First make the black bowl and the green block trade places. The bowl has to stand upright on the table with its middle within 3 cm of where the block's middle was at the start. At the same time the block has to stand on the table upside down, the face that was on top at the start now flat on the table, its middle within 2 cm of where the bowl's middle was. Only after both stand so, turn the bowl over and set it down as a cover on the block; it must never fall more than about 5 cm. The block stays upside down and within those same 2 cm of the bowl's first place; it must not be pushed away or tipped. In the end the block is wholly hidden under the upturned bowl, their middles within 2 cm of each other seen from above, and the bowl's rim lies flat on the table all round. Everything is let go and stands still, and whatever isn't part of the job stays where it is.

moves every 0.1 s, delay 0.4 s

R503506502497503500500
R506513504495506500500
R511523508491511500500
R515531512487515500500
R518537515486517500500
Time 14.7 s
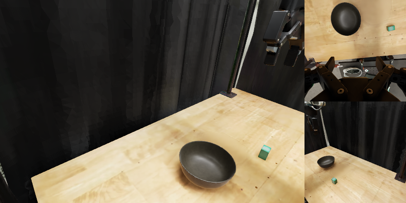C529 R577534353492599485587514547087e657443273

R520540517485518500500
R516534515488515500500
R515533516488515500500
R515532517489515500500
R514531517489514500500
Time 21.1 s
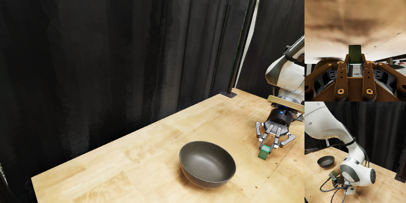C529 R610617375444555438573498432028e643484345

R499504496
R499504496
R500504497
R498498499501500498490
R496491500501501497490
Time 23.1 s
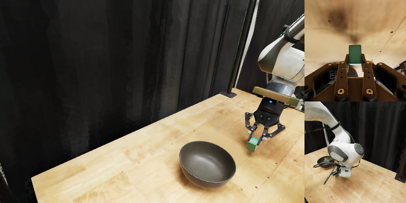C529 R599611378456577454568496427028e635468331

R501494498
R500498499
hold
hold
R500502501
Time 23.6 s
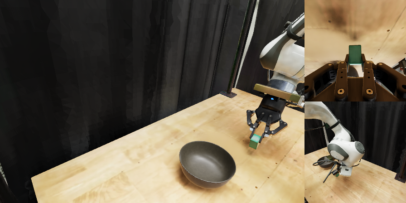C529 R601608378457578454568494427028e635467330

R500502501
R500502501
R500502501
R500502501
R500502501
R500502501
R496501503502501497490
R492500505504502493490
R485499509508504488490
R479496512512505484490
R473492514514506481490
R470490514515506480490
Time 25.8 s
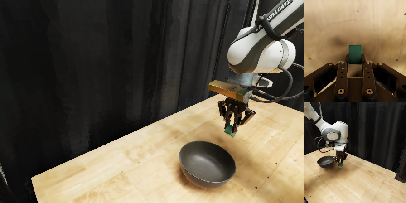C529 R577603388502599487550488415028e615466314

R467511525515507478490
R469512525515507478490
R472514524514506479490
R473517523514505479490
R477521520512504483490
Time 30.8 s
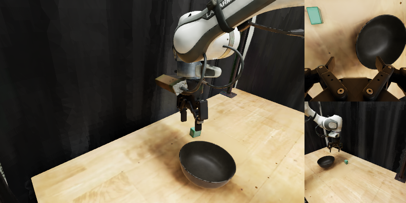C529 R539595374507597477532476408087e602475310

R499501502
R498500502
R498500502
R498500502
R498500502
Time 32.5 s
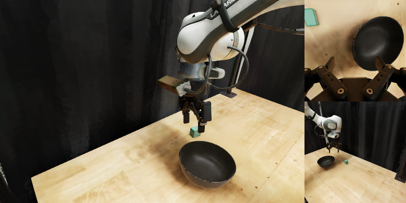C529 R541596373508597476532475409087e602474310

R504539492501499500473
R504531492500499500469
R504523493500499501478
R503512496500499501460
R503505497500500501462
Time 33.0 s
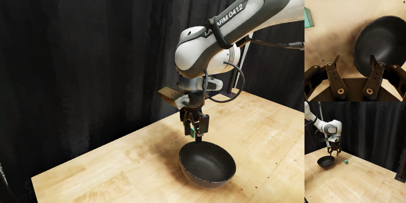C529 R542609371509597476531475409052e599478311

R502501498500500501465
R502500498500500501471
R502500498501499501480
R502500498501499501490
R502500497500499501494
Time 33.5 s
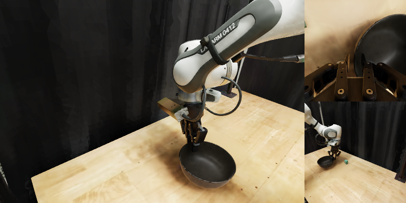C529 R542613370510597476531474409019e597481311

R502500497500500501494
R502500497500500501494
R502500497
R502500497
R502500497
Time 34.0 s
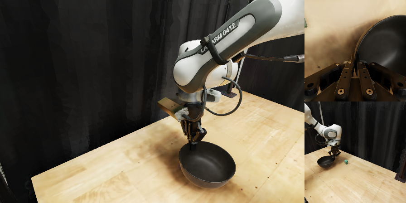C529 R542613370509597477532475409005e598481311

R502500497
R506492499
R509484501
R515475504
R520465508
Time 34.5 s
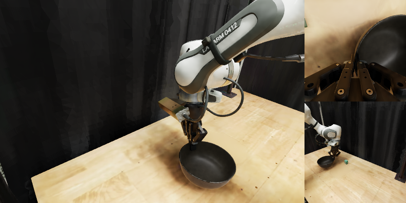C529 R542613370508597477532476409005e599479311

R524461512
R528460513
R523469510
R516477506500499497494
R509484503501499497494
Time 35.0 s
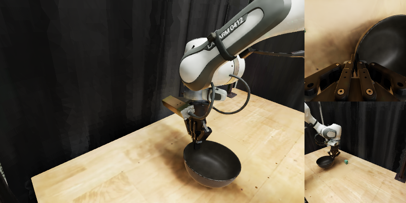C529 R546609370507597476532475409005e601476311

R505488503501498497494
R504489504501498497494
R503488505501498497494
R502489504501499497494
R500491504
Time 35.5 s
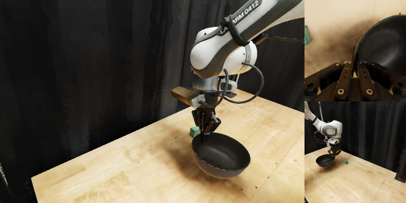C529 R551604372506597476532475409005e605471310

R499494503
R498498502
R498501502
R499503502
R499503502
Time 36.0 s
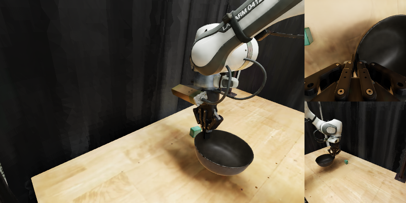C529 R552601372508597476533475409005e605471309

R500503502
R500503502
R499503502
R499503502
R499503501
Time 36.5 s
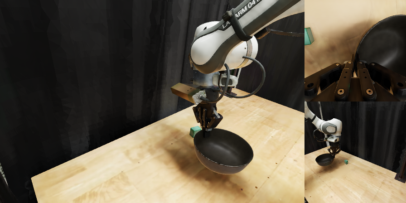C529 R552601372509597477532475409005e605471309

hold
hold
hold
hold
hold
R510498503
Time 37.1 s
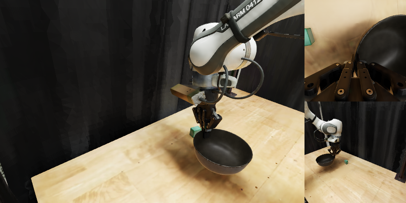C529 R552602373509597477532475409005e605471310

R519496507
R533495511
R543494513
R545493511
R547492509499498503494
R547491508499498503495
R548492508500498503494
R538493504500498503494
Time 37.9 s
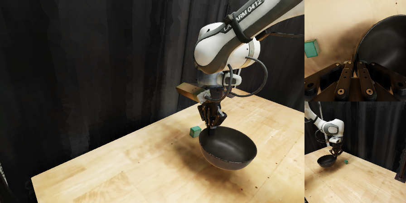C529 R563602379511597477530475408005e607470311

R537495505501498504494
R539497506501498504494
R544498508501497504494
R537498506501497503494
R538500507501498503494
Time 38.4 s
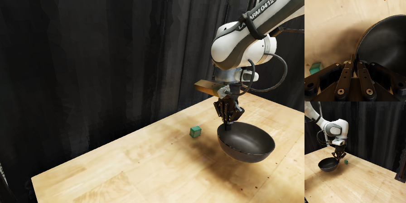C529 R577601384511596476529474408005e611468313

R538503507501498504494
R539505508501497504494
R539510508501497504494
R538515508501498503494
R528520505502498503494
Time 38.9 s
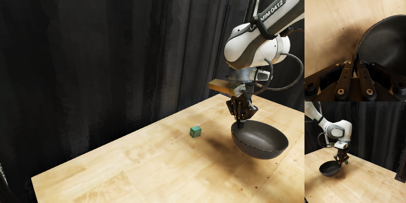C529 R591602389511596476529474408005e615467316

R519524503502498503494
R509524500501498503494
R501523498501498503494
R497518498501498504494
R495514498501499504494
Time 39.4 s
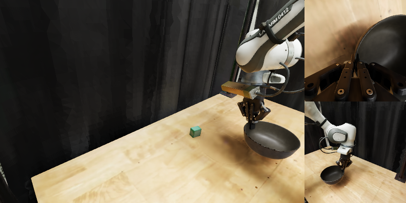C529 R605607393510597476530474408005e617468320

R496509499501499504494
R496506500501499504494
R496504500501499504529
R496504500501499505529
R496503500501499505528
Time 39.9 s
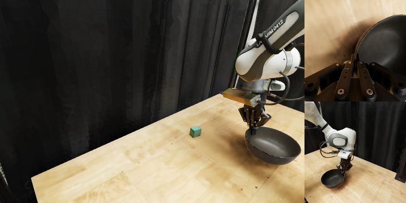C529 R606612392512596476531474408005e616470321

R496503500501499504519
R495496502501500505517
R493488503500500505508
R488479506499500509516
R482471509498500513510
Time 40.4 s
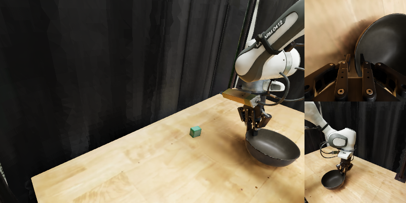C529 R605612393510597477531475409033e617470321

R475470510496501519519
R471472511495501523511
R467479511494501525521
R464486512494501526512
R460495511494501526520
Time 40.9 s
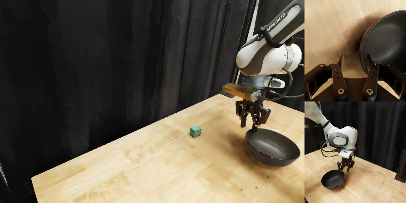C529 R600607397499597477534479408051e620469323

R457502511494501526512
R455510511494500526514
R455517512494500526507
R456521511494500525505
R460522510494500524500
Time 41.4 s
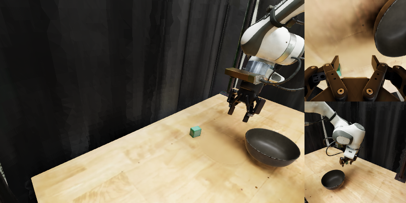C529 R585600402462588473538488408080e628470329

R470519507495500518500
R475518505496500515500
R477515503497499513500
R479513502497499511500
R482512501497499510500
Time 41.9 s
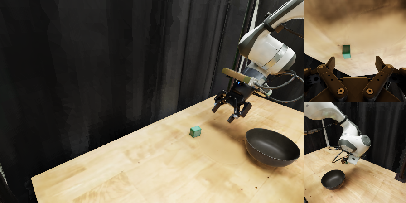C529 R572605405438573470539495408087e630477337

R487511500497500507500
R490510499497500505500
R490510498497500504500
R490510497497499504500
R489511497497499505500
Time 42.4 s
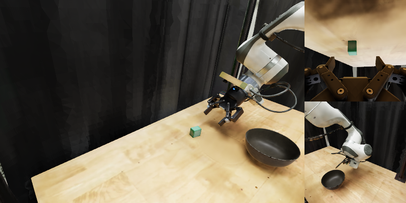C529 R565608406429563469539500408087e632484342

R490512497497500505500
R493511497497500503500
R496509497497500502500
R497507497
R498506498
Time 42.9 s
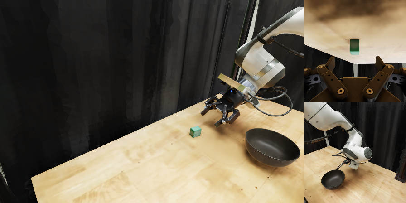C529 R562610406425559469539501408087e632487344

R498506497
R499506497
R499506497
R499505499
R499502500
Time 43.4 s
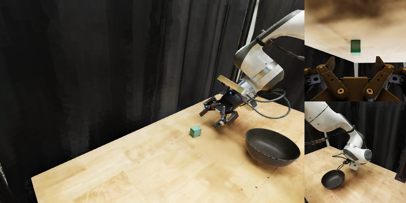C529 R561610406425558469539501408087e632489345

hold
hold
hold
hold
hold
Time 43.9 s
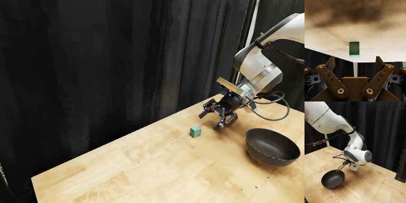C529 R561612406424557468540500408087e632490346

hold
hold
hold
hold
R497503497
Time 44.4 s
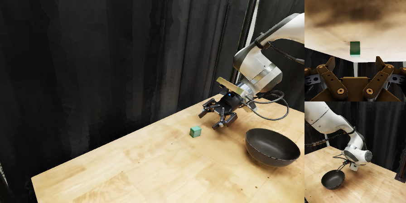C529 R561612406424557468539500408087e632490346

R493506494
R486511491500499499486
R481516489500499499486
R479519489501500499476
R479521492502500498485
R482520495502500498481
R486517498502500498489
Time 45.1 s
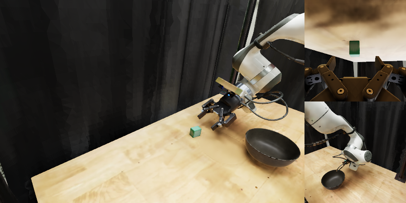C529 R557613403424556466540499408074e631491346

R490513501502501499460
R494510504502501499460
R496508504503501499460
R497508504503501499460
R497508504503501499467
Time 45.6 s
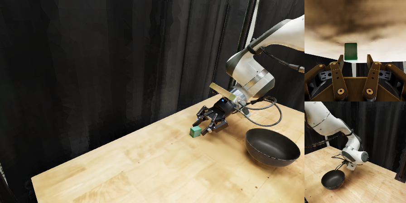C529 R552617400425556465541498409051e629493346

R498508503503500499472
R498508502502500499472
R499508501502500499472
R499507501
R500507501
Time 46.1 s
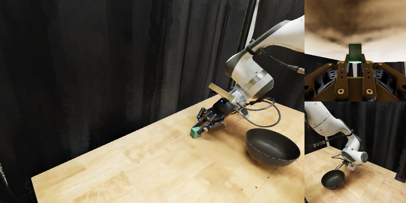C529 R552617401424556466540499408028e628494346

R500507500
R500507500
R500501498502499498490
R500494495503499497490
R501487491507497494490
R502479485510495491490
R504475478512492487490
R508471472514490484490
R511472472513491485490
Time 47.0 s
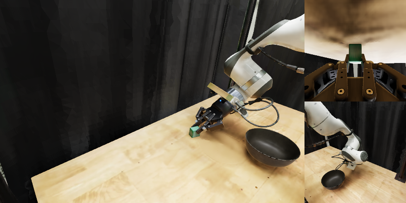C529 R550617402425559469540502408028e626491343

R513473473511493486490
R516479478506495490490
R518484483502497493490
R519488488499499496490
R519490491498500497490
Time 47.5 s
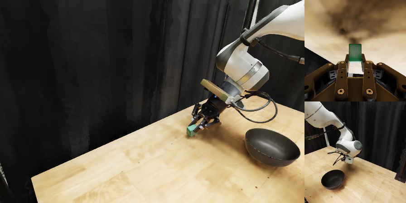C529 R547612397438574474549511414028e622484337

R516490491498500497490
R513488491
R510488492
R506489493
R503493495
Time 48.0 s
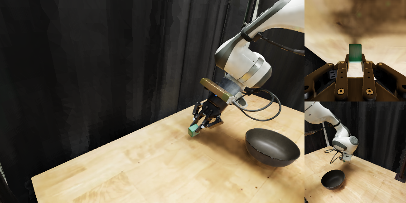C529 R549612396441577475550511414028e621479333

R501498496
R500501498
R499503500
R499503501
R498502502
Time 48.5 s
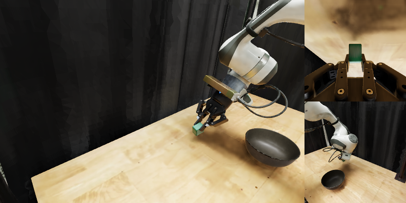C529 R552608393442577475550510414028e622476332

R498502502
R498502502
R498502502
R498502502
R498502502
R498501499503498498490
R498501496506496495490
R498499490511494491490
R498496486515494487490
R499493477518493485490
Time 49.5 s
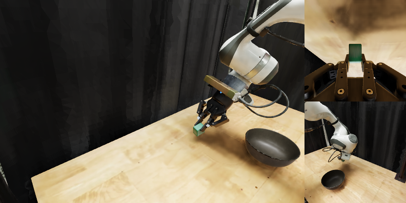C529 R552608392443578474552509415028e621475330

R501489471519492484490
R504487466520492483490
R507487465520492483490
R508488464520492483490
R509489463520492483490
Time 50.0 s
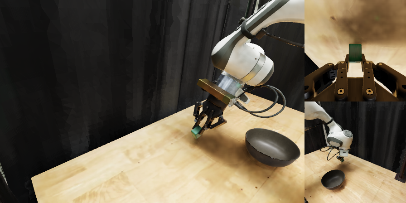C529 R549610389457588482561514422028e616473324

R509490463520492484490
R508491463520492484490
R507492463519491485490
R507493464519491485490
R506495466519491486490
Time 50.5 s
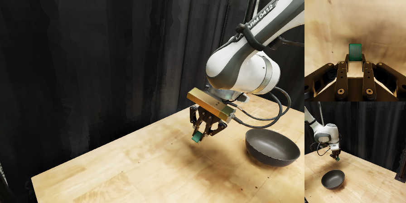C529 R548608376484599503575515436028e609466305

R505498468519491486490
R504502472519491486490
R503506476520490485490
R503510480519490485490
R503513483519490484490
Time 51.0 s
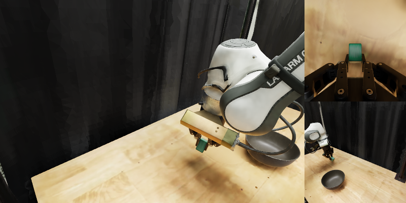C529 R548606363504597526585510449028e602466285

R503516488516492486490
R503519492514493487490
R502521497510495491490
R501522501507497494490
R501520504504498496490
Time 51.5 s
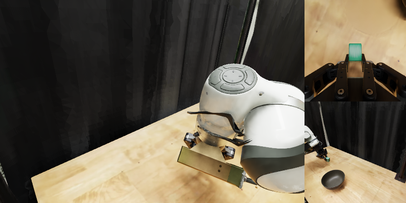C529 R548609353516587547592504461028e595473265

R501519504502499498490
R500517501
R499516499
R498513497
R498512497
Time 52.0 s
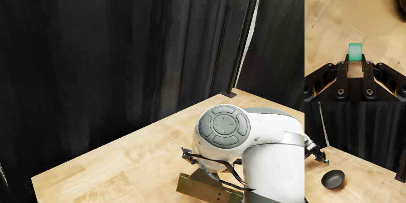C529 R549614353521581555593501463028e590481256

R498510497498499501533
R499510496497499501533
R499509496497499501533
R499509496497499501525
R501499497496499500520
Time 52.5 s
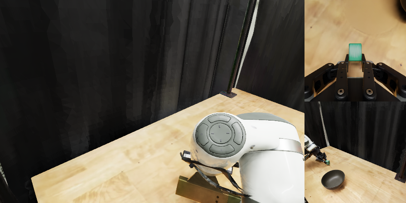C529 R549615354521580556593501463028e589483255

R504487499495499500511
R512469503491498499509
R520455506486498499506
R536446514480497498512
R549444518474497497507
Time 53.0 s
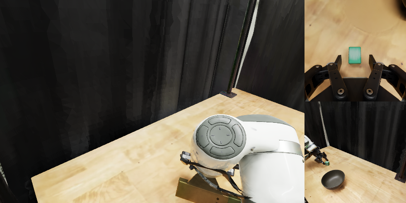C529 R549616354521581555593501464065e591480258

R554454518474496497512
R552464515475496498506
R548472511477496499500
R535482501482496499500
R531489500483496499500
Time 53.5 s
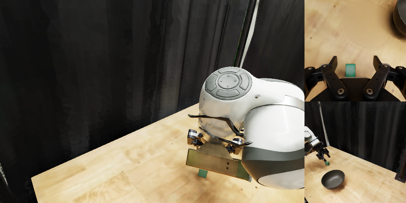C529 R560600365522589539594491466082e599468270

R532493502482495499500
R535495507481495499500
R528495505484497500500
R524496506485497500500
R519498502485497500500
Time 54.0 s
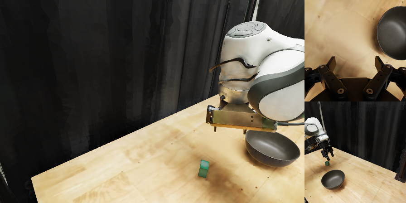C529 R574594373523595522594483472084e611458285

R516500501485497500500
R514501501487497500500
R511500501489498500500
R509502499491498500500
R506504498492498500500
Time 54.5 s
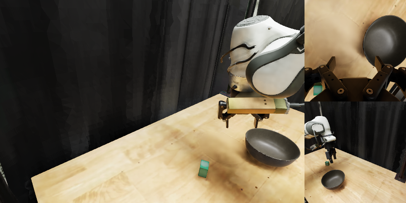C529 R584594378524597510595479476084e614457292

R505506497492498499500
R505507498493498499500
R506507499493498499500
R506507499493499499500
R504506498494499499500
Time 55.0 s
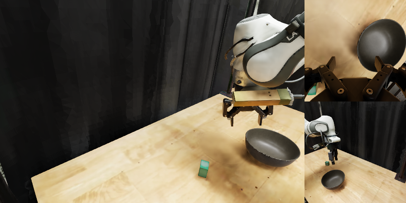C529 R588594380523597502595477479084e615457296

R501504497495499499500
R499503496496499500500
R498503495496499500500
R499502494497499500500
R499502495497499500500
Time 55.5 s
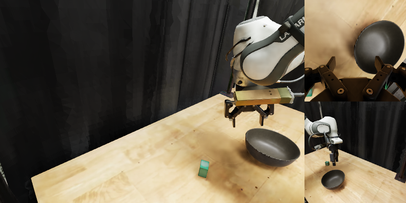C529 R591596381524597498595476481084e615458298

R500502496
R500501497
hold
hold
hold
